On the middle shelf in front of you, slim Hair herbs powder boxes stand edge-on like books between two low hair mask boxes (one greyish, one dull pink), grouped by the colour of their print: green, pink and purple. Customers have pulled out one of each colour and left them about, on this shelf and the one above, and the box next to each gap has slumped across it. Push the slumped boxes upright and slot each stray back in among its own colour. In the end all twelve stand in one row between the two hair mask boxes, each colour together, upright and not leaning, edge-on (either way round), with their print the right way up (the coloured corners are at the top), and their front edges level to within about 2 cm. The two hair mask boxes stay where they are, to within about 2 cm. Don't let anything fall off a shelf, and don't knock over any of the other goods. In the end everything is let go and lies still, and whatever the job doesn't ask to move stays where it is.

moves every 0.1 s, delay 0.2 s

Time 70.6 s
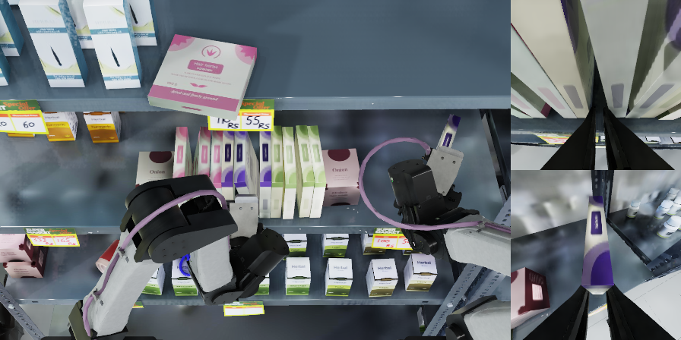C556 R583747415535551579591501458021 L494772413498535593600502501008

L509499500500502500512
L506500499499502500507
L505500499
L506500499
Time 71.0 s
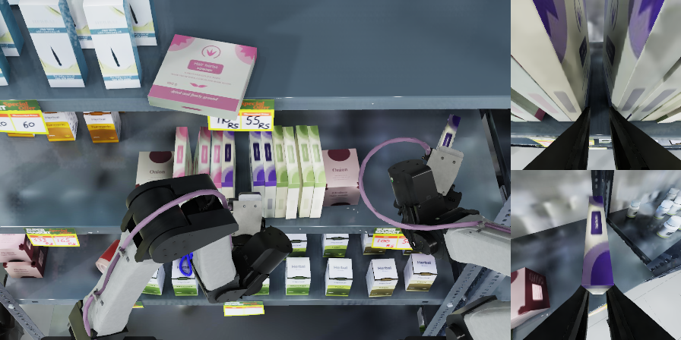C556 R583747415535551579591501458021 L496771413498535594600501501024

L506500499
L506500498
L506500498
L501497490500502499494
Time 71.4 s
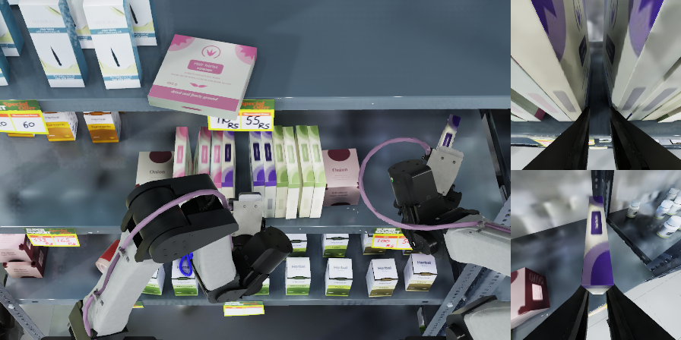C556 R583747415535551579591501458021 L496771413498535594600502501025

L496495483500501499494
L495490472
L497482466501500497500
L498467473502497490505
L494459480503495484505
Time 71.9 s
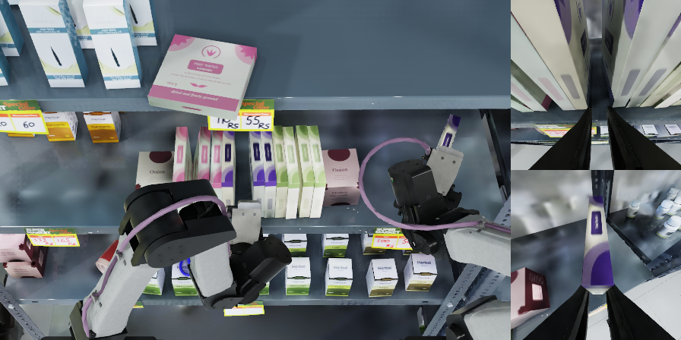C556 R583747415535551579591501458021 L496770406501537593600502498019

L490464489503494485500
L487464491502494484506
L488464490502495483506
L489467490502496485500
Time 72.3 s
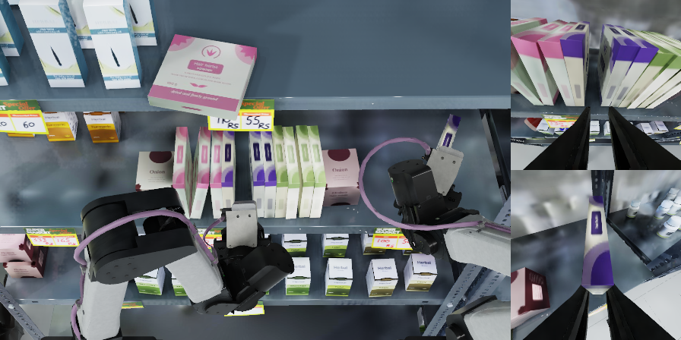C556 R583747415535551579591501458021 L496758402505533594599485500026

L490464490502496483505
L489464490502496482505
L489470491501496485500
R492493494498499500490 L488466491502496484505
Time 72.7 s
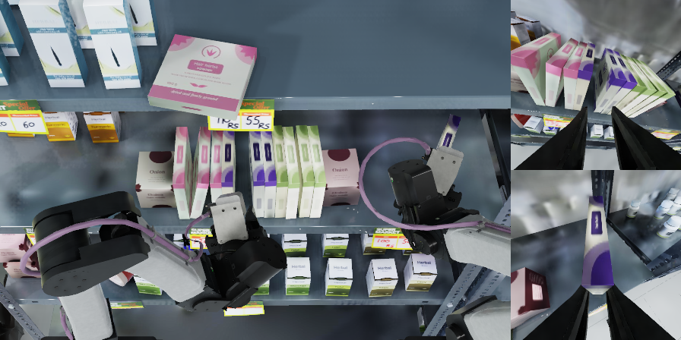C556 R583747415535551579591501458021 L495746399509530595594466502034

R484486488497499500490 L488466491501497484505
R483484487496499500490 L489468491502498485500
R480477475495499500490 L488461490502498482505
R479476464491499498490 L487457489502498480505
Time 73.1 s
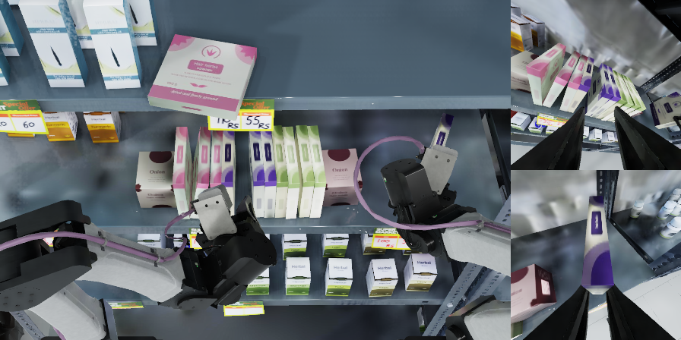C556 R577743414531551580593503462021 L493734397512526596585448503038

R478477457491498497490 L487457489502498480508
R484481457491499496490 L488458490502498481506
R494488457490501494490 L490462491501498483500
R504496465491503493490 L493472493501499488500
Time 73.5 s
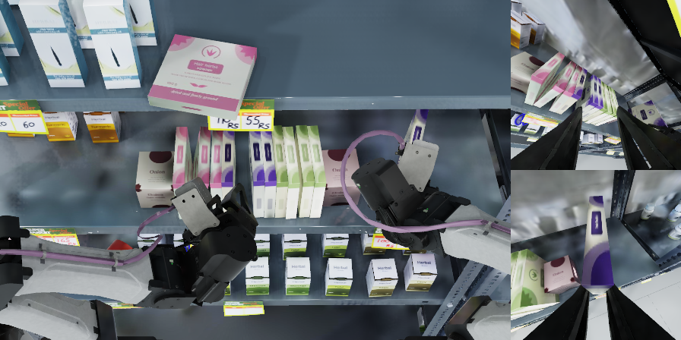C556 R564732406523554581595506470021 L490721394516520597572431502048

R502494467492502493490 L492471494501499487505
R498494467492501493490 L491469494501499487505
R492490464492499494490 L491463492501499484500
R496492471494500494490 L492467493501499486500
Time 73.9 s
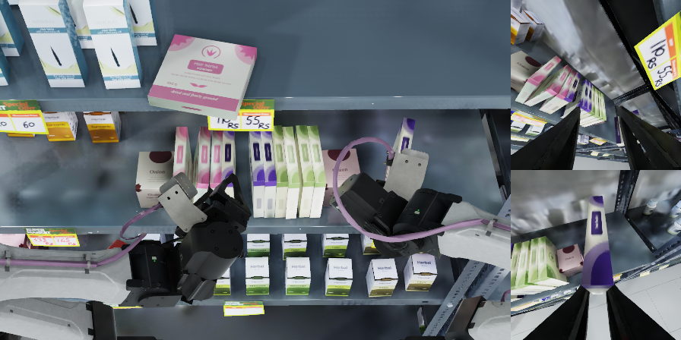C556 R558728396520559578596503473021 L487714392518517597563422502053

R498495471493501494490 L491468494501500486505
R496498470491501493490 L490470495500500486505
R489497467489500494490 L489464495500500484500
R493499471490500494490 L492468495500500486500
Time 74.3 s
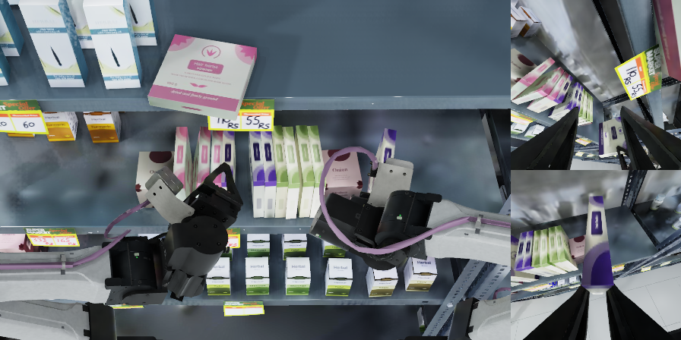C556 R550725388516563576597503477021 L485704391520513597551414501057

R494504473489501494490 L492469496500500486505
R492509473487502492490 L491470497500500486505
R484510472485501492490 L490465497500501484500
R489510476487501493490 L492470497500501486500
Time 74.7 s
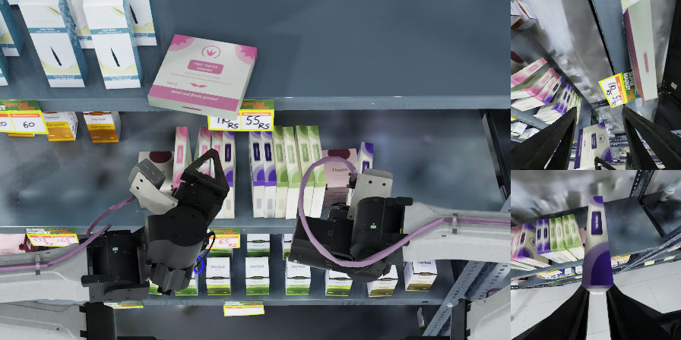C556 R540723381512568572598505480021 L482694390522509597536407501062

R490512481488500493490 L491468498500501485500
R489515485489500492490 L492468499499501485500
R480518486490498492490 L490463499499502483500
R485516487491498492490 L492468499500502485500
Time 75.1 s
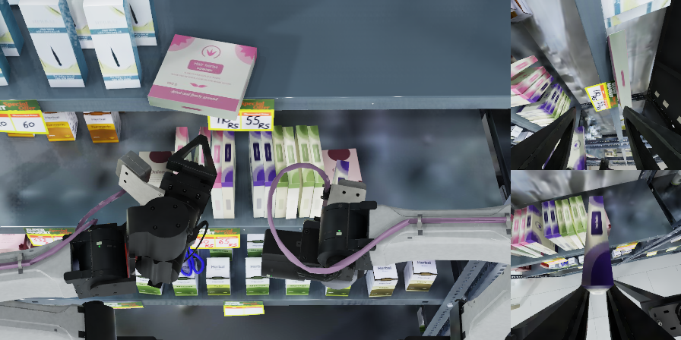C556 R530726375510575565598504481021 L480686389522506597523403500062

R484517491494497493490 L492473499500502486500
R481518496497496494490 L494476499500503488500
R474521498499495494490 L493472500500503487500
R480519498499495493490 L494474500500503488500
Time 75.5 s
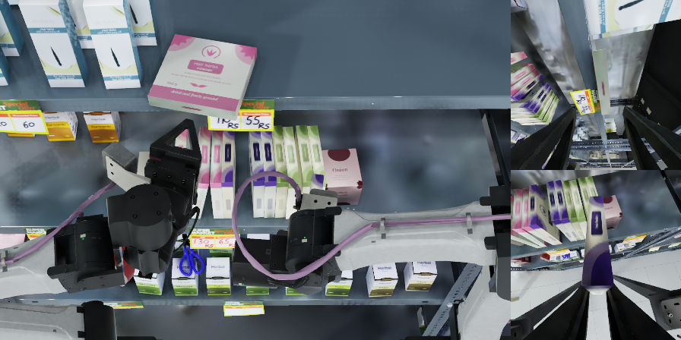C556 R520730373509578562599502483021 L477678390522502598510401500062

R479518501502494493490 L497482499500503491500
R478518503505493493490 L500491498500503495500
R473520506508492493490 L500494498500503497500
R480517506509493493490 L500494498500503498500
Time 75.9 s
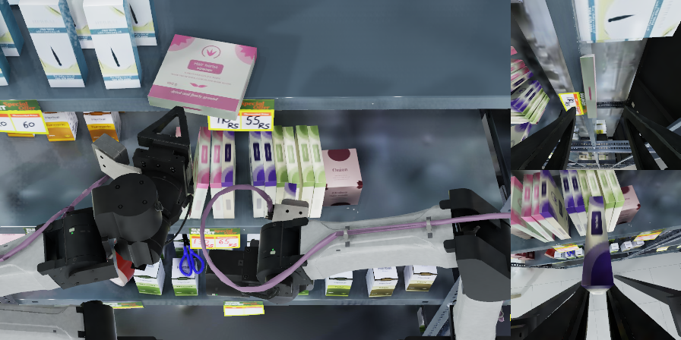C556 R509737372506577563599503487021 L475673390521500598502400500062

R483515507510493493490 L500494498500503498500
R487511508511494493490 L500493498500503497500
R488510508511494493490 L500493498500503497500
R490509508511494492490 L500493498500503497500
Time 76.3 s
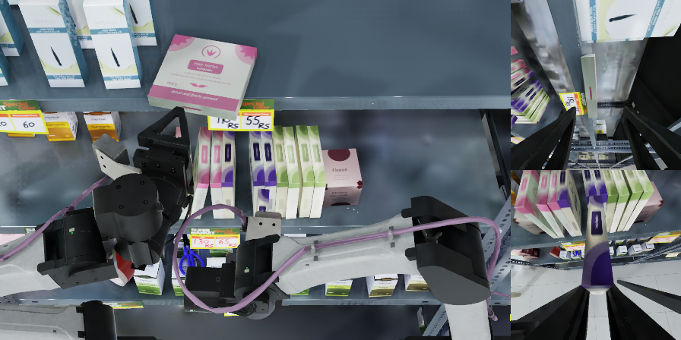C556 R500743373502573569600504493021 L475673390521501598503400500062

R494507507510495492490 L500493498501503497500
R498504506508496492490 L500492498501503497500
R502504507506497492490 L500492498501503497500
R505504508505498492490 L500492498501503497500
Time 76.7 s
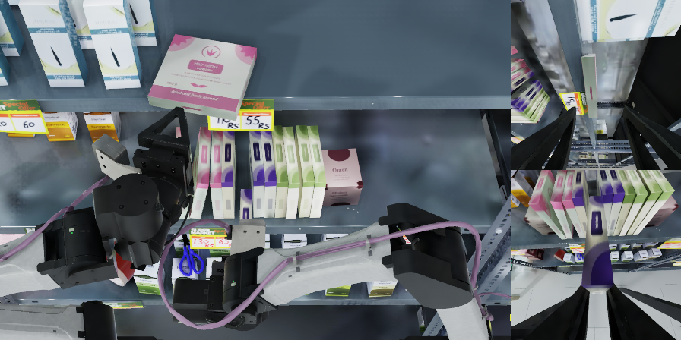C556 R495746374499568574600504498021 L476673390521501598502400501062

R506506509504498491490 L500492498501503497500
R507508510504499491490 L500492498501503497500
R507509510503498491490 L500493498501502498500
R509507509503499491490 L500494499
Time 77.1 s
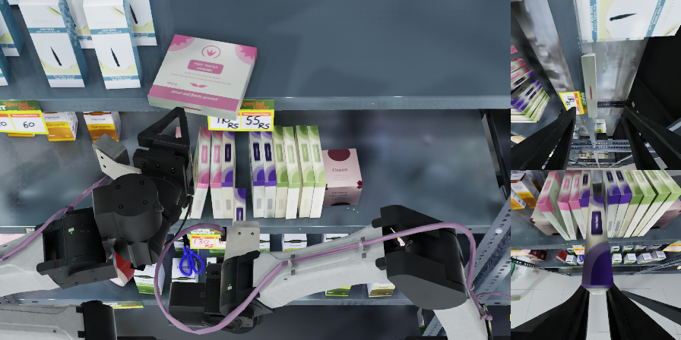C556 R493747374497566575600505499021 L476673390523501597502400500062

R511505509503499491490 L500496499
R513505508503500490490 L500497499
R514505507503500490490 L500497499
R515505506502500490490 L500497499
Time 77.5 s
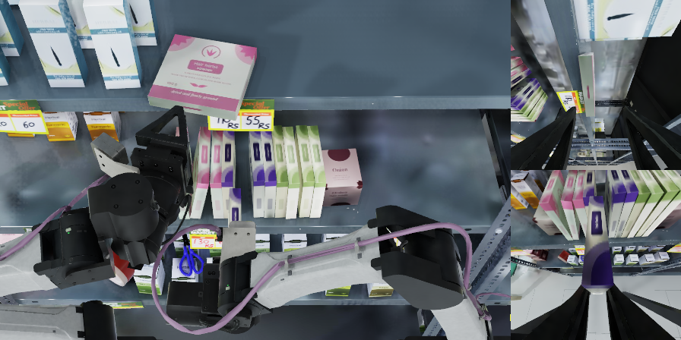C556 R491748375496566575600506500021 L476672390523500597501400500062

R514504506502500490490 L500497499
R515504506502500490490 L500498499
R514504506502500490490
R514504506502500490490
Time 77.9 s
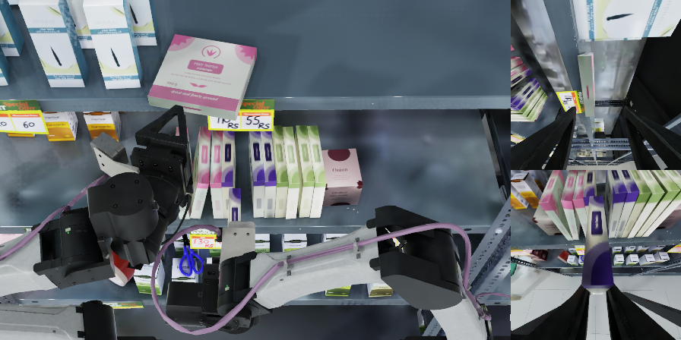C556 R492748375496565575600506500021 L475671390523500597500400500062

R514504506502500490490
R514504506502500490490
R514504506502500490490
R513503505502500491490
R511502503502500493490
R508501501501499495490
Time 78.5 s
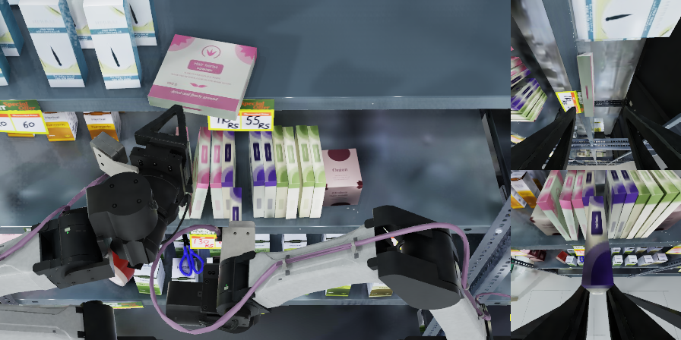C556 R493749376498565576600502500021 L475671390523500597500400500062

R506501500501499496490
R506501500500500497490
R506501500
R505501500
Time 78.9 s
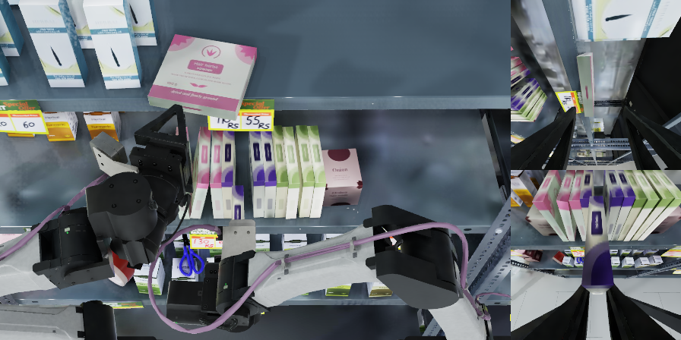C556 R493749377499564577600500501021 L475671390523500597500400500062

R505501500
R505501500
R505501500
R505501500
R505501500
R505501500
R505501500
R504501500
R503501500
R503501500
R502501500
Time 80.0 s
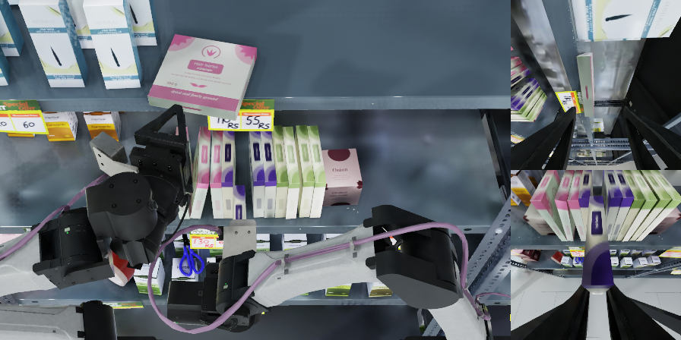C556 R494749377500564577600499501021 L475671390523500597500400500062

R502501500
R500501503 L509502507500505498500
R499501505500501500490 L519503513501510496500
R500501508500502500490 L520509521501509496500
R501501509500503500490 L522516524501508499500
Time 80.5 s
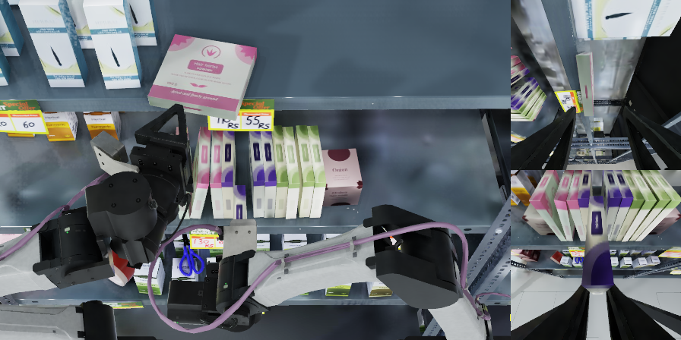C556 R494749377501564577600498500021 L475670391524498597498400499062

R501500509 L521518523500506501495
R501498509501503501490 L518514522499505501495
R497498517502499503490 L514508520499503501494
R492497524504495505490 L510506520
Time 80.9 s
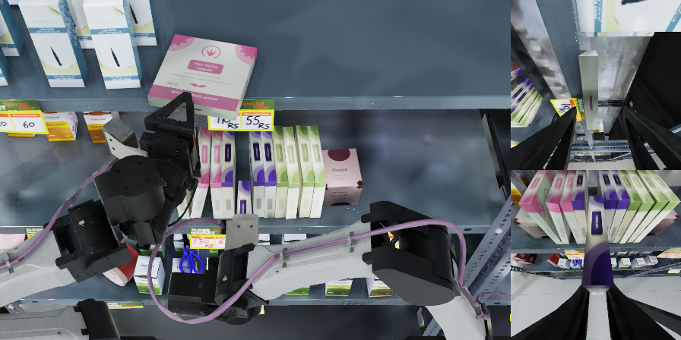C556 R496749380504564577600498497021 L479675399526499596499400499058

R492500533506494505490 L506504514499501500482
R493498538508495505490 L503502508500500499483
R492494542510496506490 L502499502500500498463
R493495544511497506490 L501498502500500498472
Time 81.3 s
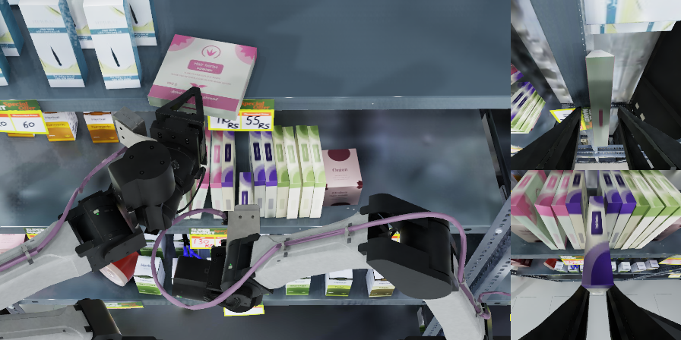C556 R496753389503562579600496499021 L480677404526501597502400500039

R492494531509497505490 L501499502500500499484
R493496527507498504490 L500492499500500499491
R493499526506498503490 L499483496500500499491
R496506528505499503490 L498475493500500499491
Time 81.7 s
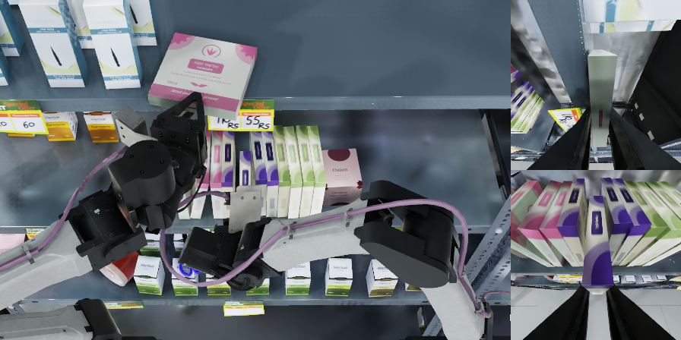C556 R496754400501556583600498500021 L480677404526500597501400500021

R498512529505499502490 L497468491
R497511519504499502514 L497476494
R496506510503498502514 L496487498
R495501504502498503511 L497497501
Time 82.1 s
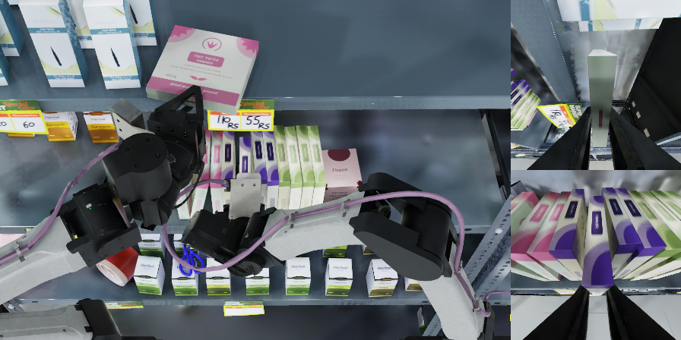C556 R497756408502553585600498499023 L480669402528499596500400499021

R493502500500498503500 L498499501
R494503499499498503500 L499497501
R495503499499498503500 L499496501
R494503492499498503500 L499495501
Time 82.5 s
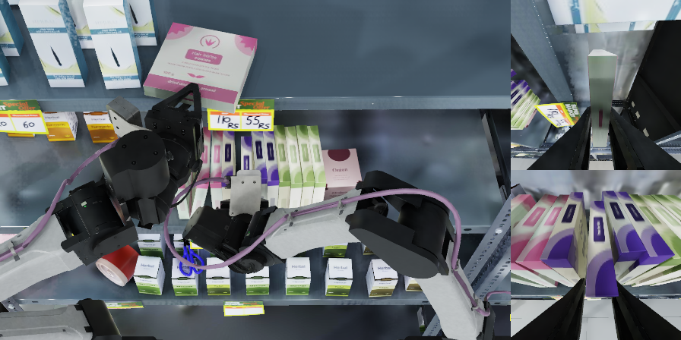C556 R497756410502551586600498499033 L480669402527501596502400500021

R494504485499498503500 L499495501
R494506477499498503500 L499495501
R495509471499499503500 L498495501
R496513474498499503485 L498495501
R498516481498500503485 L498495501
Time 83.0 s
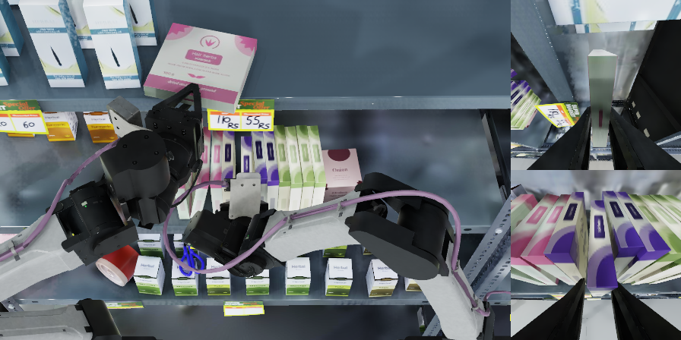C556 R496756406502550586600497500033 L480669402527501596502400501021

R501516494498500503480 L499495500
R502517503498500502488 L499495500
R501514511498500502495 L499495501
R498510517498500503500 L499495501
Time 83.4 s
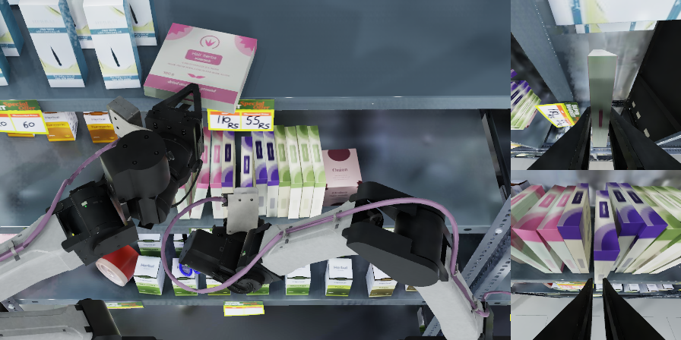C556 R496758402501550586600497500005 L480669402527501596502400501021

R496508516498499503500 L499495501
R493506514498497504500 L499494500
R491506510498496504500 L499494500
R490505508497496505500 L499495500
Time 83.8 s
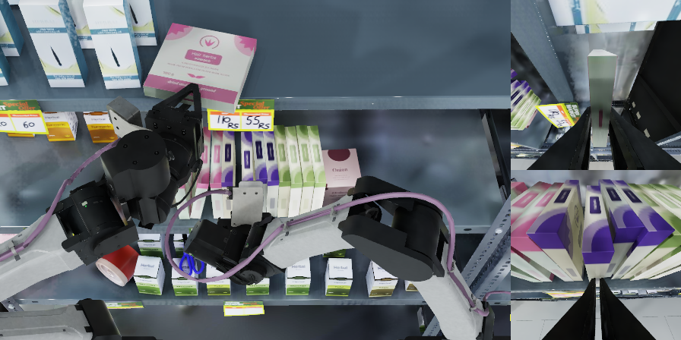C556 R498759408504550587600496497005 L480669402527501596502400501021

R490507504497496504500 L499494500
R490508501497496504500 L499495500
R489508490497496504500 L499495500
R489508480496497504500 L499495500
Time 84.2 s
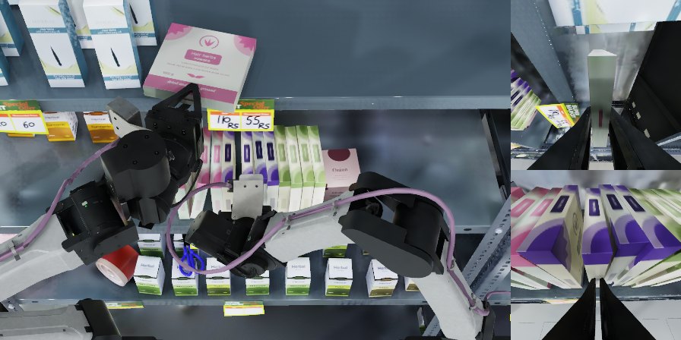C556 R498759411504549587600496498005 L480669402526501596502400501021

R484512472498497504500 L499495500
R480516466500497503500 L499495500
R469520474504498503496 L499495500
R462522485508499503500 L500495500
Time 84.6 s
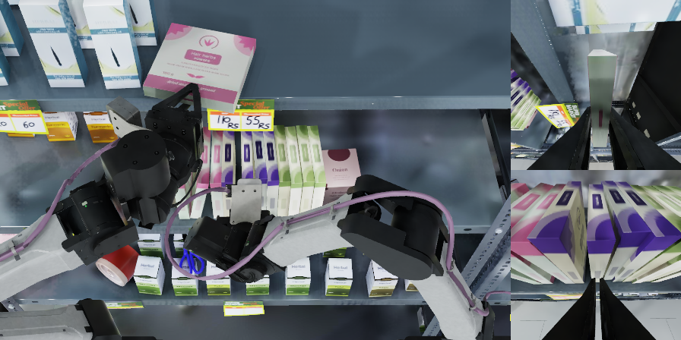C556 R496760405502549587600496500005 L480669402526501597502400501021

R459519495510500503500 L500496500
R469512498508501504500 L500497500
R474506504507501505500
R478503509506501506500
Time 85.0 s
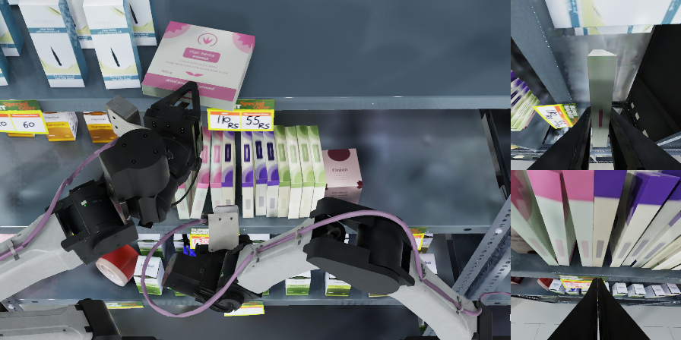C556 R486768401502542591600492502000 L479668402526500597501400500021

R478504511505501506500
R480507510504500504500
R484507508503500503500
R488506508502499503500
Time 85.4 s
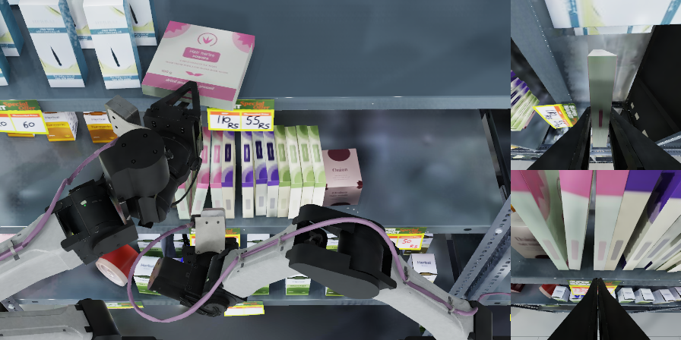C556 R480769404503536593600495499000 L479668402526500597501400500021

R491506507501499504500
R492506508500498504500
R493508508499498504500
R493509508499498503500
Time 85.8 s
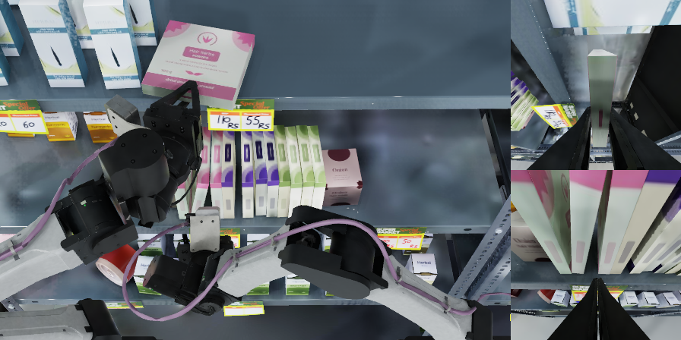C556 R479770406503534594600495499000 L479668402526500597500400500021

R493510505499498503500
R493510502498498503500
R492508500498498503500
R492506499498498504500
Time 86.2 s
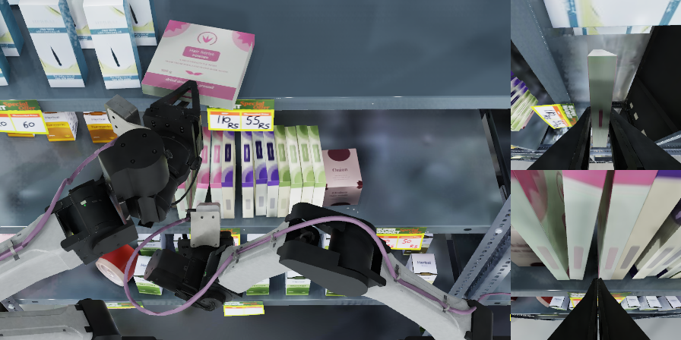C556 R479771408504533594600494498000 L479668402526500597500400500021

R491505499498498504500
R492505499498498504500
R492505499498498504500
R492505499498498504500
R492506499498498504500
R492506499498498504500
R492505499498498504500
R492506499498498504500
R492505499498498504500
R492505499498498504500
R492505499498498504500
R492505499498498504500
R492505499498498504500
R493505499498498504500
R493505499498498503500
R495504499498498502500
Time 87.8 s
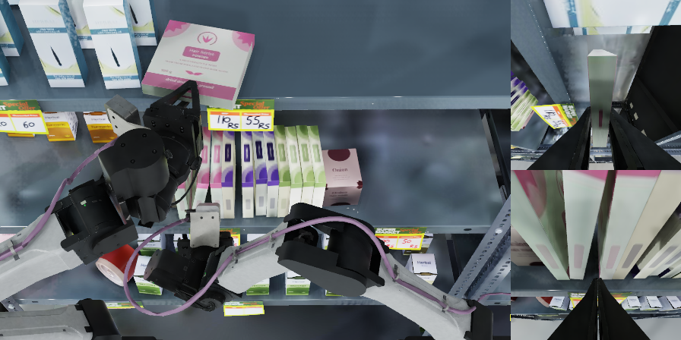C556 R479772408503533594600495498000 L479668402526500597500400500021

R496503499
R496502499
R497502499
R497502499
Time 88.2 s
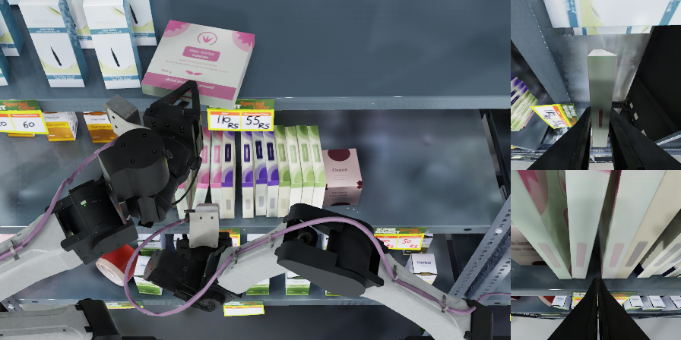C556 R478772408502534594600497499000 L479668402526500597500400500021

R497502499
R497502499
R495502501499499502500
R493502504
R496502507500500502500
R500502509499501501500
R502500511499500500500
R500498513499498499500
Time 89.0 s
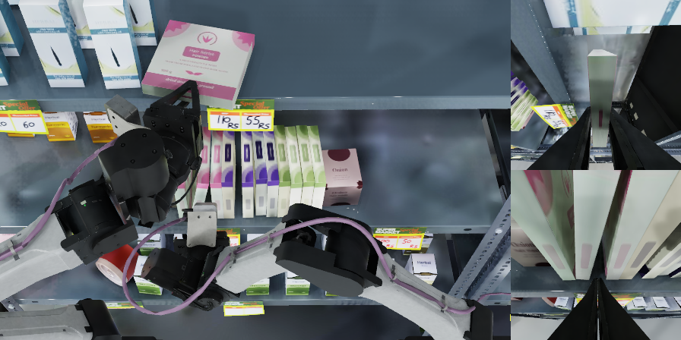C556 R477772410502534594600498498000 L479668402526500597500400500021

R500497510499498499514
R500497507499498499507
R499497503499498500511
R498497500
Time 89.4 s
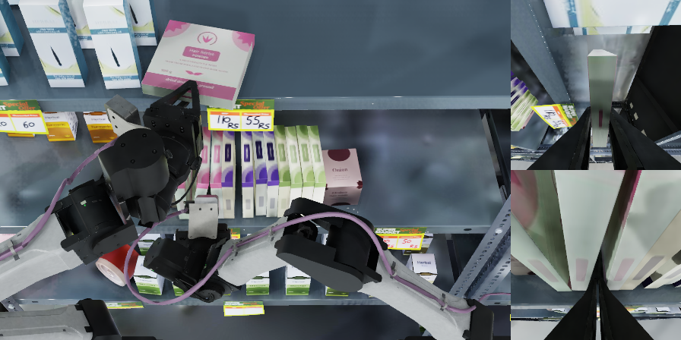C556 R478772413503534594600497498010 L479668402526500597500400500021

R499497500499498500516
R500497500499499500512
R500497500499499500507
R500497500
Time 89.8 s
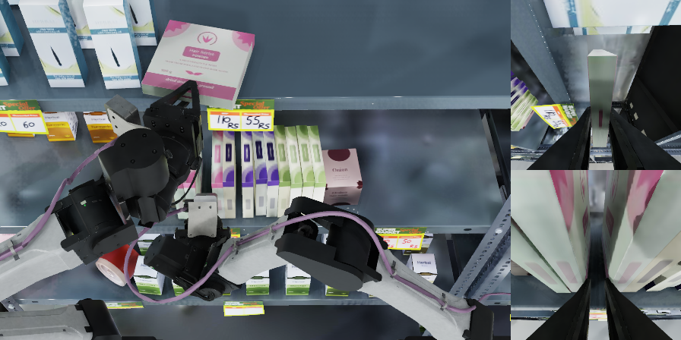C556 R477772414502534594600497499024 L479668402526500597500400500021

R500497500
R500497499
R500497499
R500497499
R502495491499499500494
R504493482499499500494
R505488471
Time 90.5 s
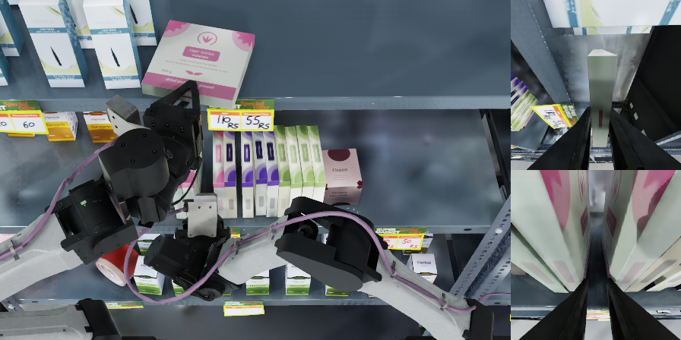C556 R477772414502534594600497499023 L479668402526500597500400500021

R504480464
R507466464498498506504
R513455469496498510500
R520451476494498512500
